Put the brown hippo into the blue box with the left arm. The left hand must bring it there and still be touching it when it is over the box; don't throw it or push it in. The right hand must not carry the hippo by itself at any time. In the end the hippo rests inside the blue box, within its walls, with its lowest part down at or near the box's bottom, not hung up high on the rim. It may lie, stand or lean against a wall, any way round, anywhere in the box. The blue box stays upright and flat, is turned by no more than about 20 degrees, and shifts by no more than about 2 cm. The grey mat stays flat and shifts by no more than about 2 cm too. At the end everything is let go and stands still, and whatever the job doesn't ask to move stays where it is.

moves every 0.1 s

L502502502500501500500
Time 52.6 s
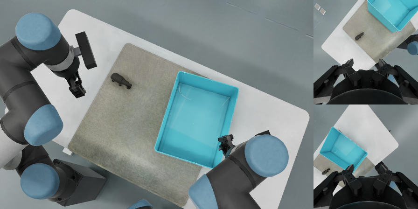C574 R546711268499600501535501406085 L437708328503600502535501406085

L507508506500505500500
L514518513500511501500
L520529519500516501500
L523538524500520502500
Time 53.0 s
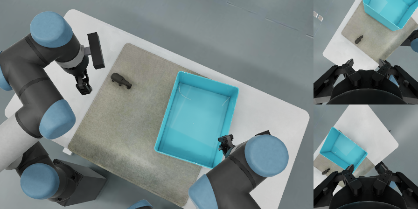C574 R546711268499600501535501406085 L443714333503600502521501402085

L525545527500524502500
L525550529500527502500
L524555529499528502500
L521557527499528502500
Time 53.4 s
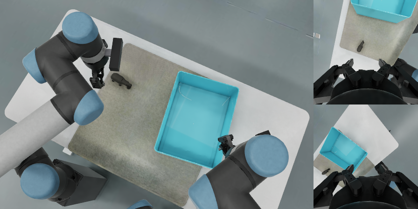C574 R546711268499600501535501406085 L453732344502600501487502401085

L518558524499527502500
L514555521499525501500
L510551518499523501500
L506543514499519501500
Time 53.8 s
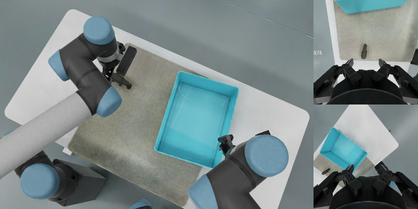C574 R546711268499600501535501406085 L458751351501600500457501410085

L503534509500515501500
L501522505500509501500
L499512501499504501500
L498505500
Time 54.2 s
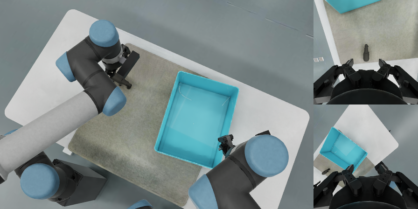C574 R546711268499600501535501406085 L459757353501600500447501415085

L498503499
L498502500
L498502500
L498502500
L499502499
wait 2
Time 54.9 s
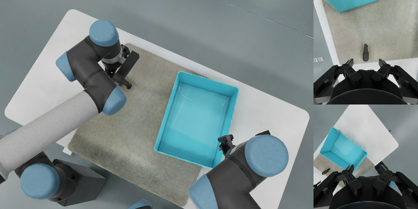C574 R546711268499600501535501406085 L459758353500600500447500415085

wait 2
L501515501
L502546502
L500572501500501500500
L498566499
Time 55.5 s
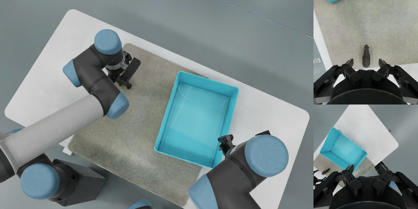C574 R546711268499600501535501406085 L459775354500600500447500415085

L498534499
L499509500
hold
hold
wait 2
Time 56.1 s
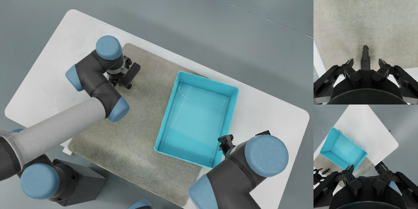C574 R546711268499600501535501406085 L458781353500600499447499415085

L500500500501501500460
L500501500501501500460
L500503500500500500460
L501504500500500500460
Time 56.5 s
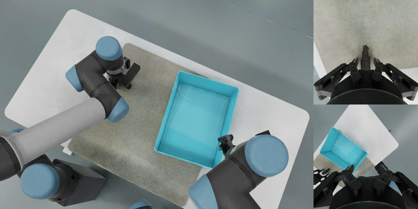C574 R546711268499600501535501406085 L458781353500600500446500416047

L501503500500500500460
L501501500500500500460
L500500500500500500469
L500500500500500500469
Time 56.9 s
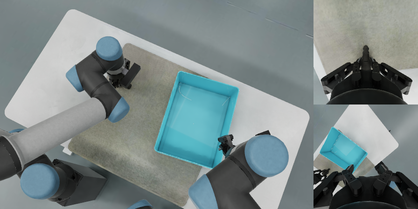C574 R546711268499600501535501406085 L458782353500600500446500416030

L500495500500500500469
L500490500
L500486500
L501485500
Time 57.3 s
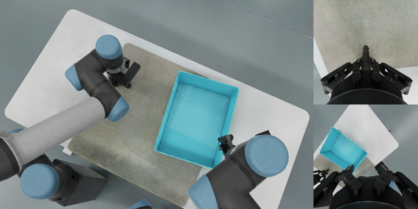C574 R546711268499600501535501406085 L458779353500600500446499416030

L501490500
L501494500
hold
hold
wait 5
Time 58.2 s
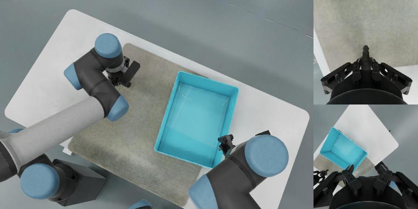C574 R546711268499600501535501406085 L458777353500600500446500416030

hold
L510492498
L534472490
L561447477
L575430463
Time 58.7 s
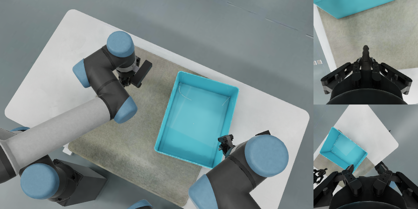C574 R546711268499600501535501406085 L473764348500600500446500416030

L568430458
L546449466
L521476483
L505495495
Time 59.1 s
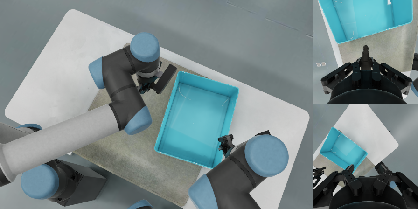C574 R546711268499600501535501406085 L488748338500600500446500416030

hold
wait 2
L521500492
L567499471
L607500446
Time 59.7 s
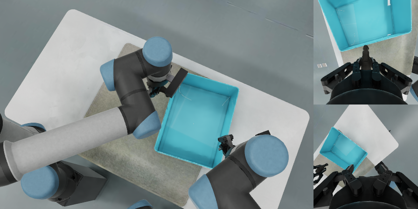C574 R546711268499600501535501406085 L502747332500600500447500416030

L599503443
L552504466
L514502490
hold
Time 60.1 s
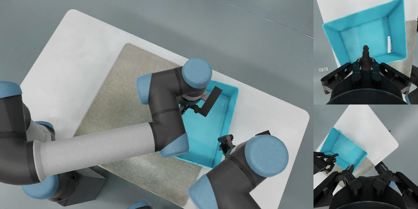C574 R546711268499600501535501406085 L522748321500600500446500416030

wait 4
L509520498
L526563490
L537601482
L530594481
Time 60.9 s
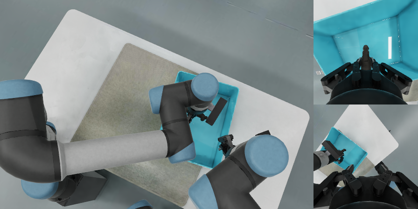C574 R546711268499600501535501406085 L531771317500600500446500416030

L514551489
L502514496
L499501499
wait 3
L500502500
L500503500
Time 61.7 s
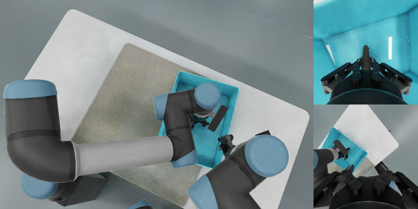C574 R546711268499600501535501406085 L533779315500600500446500416030

L500503500
L499503500
L499504500
L500504500
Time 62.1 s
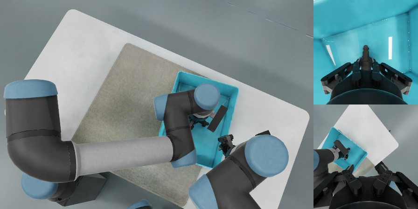C574 R546711268499600501535501406085 L533780315500600500446500416030

L500504500
L500502500500500500540
L500500500500500500540
L500500500500500500540
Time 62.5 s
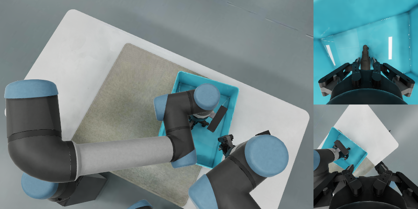C574 R546711268499600501535501406085 L533780315500600500446500416045

L500500500500500500540
L501500500500500500534
L501500500500500500522
L500500500500500500510
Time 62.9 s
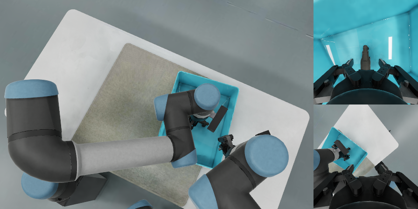C574 R546711268499600501535501406085 L533780315500600500446500416085

hold
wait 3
L502482501
L504441501
L502404501
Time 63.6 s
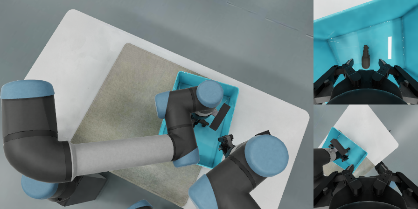C574 R546711268499600501535501406085 L533769315499600500446499416084

L498409500
L497450500
L499486500
hold
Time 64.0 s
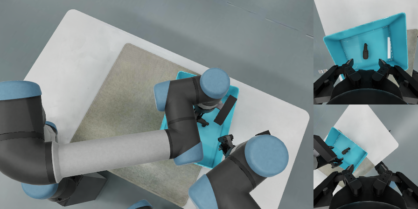C574 R546711268499600501535501406085 L533751315500600500446500416084

hold
hold
hold
hold
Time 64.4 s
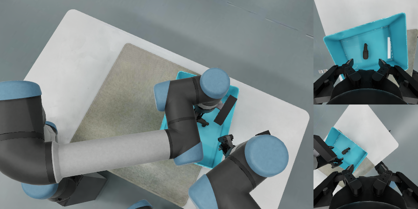C574 R546711268499600501535501406085 L533751315500600500446500416084

hold
hold
hold
hold
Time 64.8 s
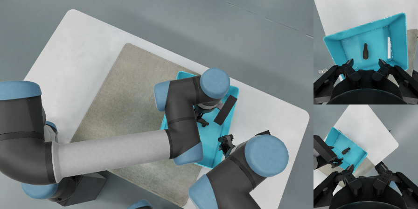C574 R546711268499600501535501406085 L533751315500600500446500416084

hold
hold
hold
hold
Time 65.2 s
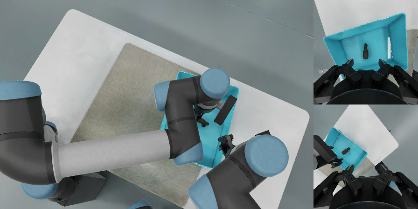C574 R546711268499600501535501406085 L533751315500600500446500416084

done
